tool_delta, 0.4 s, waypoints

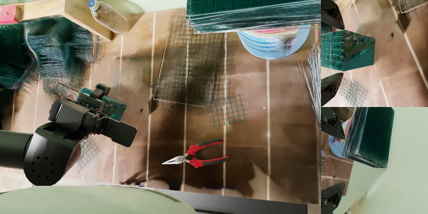R 133 511 204, -19 59 78, 98 2 22, 92. L -482 719 119, -37 91 18, -45 -1 -89, 92. Camera 805, -37 92 15, 93 38 0

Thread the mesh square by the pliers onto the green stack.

L562482434499539495501
